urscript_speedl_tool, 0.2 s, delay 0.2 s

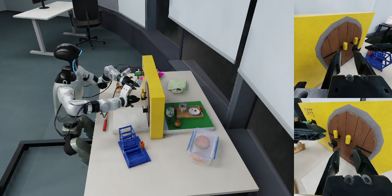R -59 690 1002, 70 24 68, 70 1 -72, 27. L -64 680 1098, 83 22 -51, -53 0 -85, 29. Camera 909, 0 57 82, 100 0 0

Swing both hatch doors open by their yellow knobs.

speedl(in_tool([0.002, 0.001, 0.001, 0.00, 0.01, 0.00]), a=5) # right
rq_move(168) # right
speedl(in_tool([0.000, 0.000, 0.000, 0.00, 0.00, 0.00]), a=5) # left
rq_move(168) # left
